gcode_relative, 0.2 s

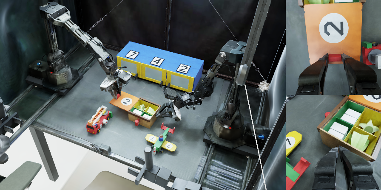R -56 -144 51, -40 75 -53, 88 48 1, 0. L -32 87 77, -2 -30 -95, -99 12 -1, 24. Camera -963 -468 1076, 67 30 -68, 41 -91 0

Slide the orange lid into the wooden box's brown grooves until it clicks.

T2 G91 G1 X-1.1 Y-5.1 Z-0.4 A0.0 B0.0 C0.0 S0.0
